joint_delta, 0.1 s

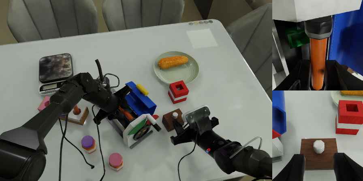R joints 13 84 -21 0 -25 1, 324 -198 90, 79 23 -57, 28 -96 0, 34. L joints -28 124 -98 -38 58 -32, 393 -16 82, -1 -55 -84, 40 -77 50, 16. Camera 13 7 743, 57 -9 -82, -16 -99 0

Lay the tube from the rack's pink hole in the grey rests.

R500500500500500500501 L499511506499486504484
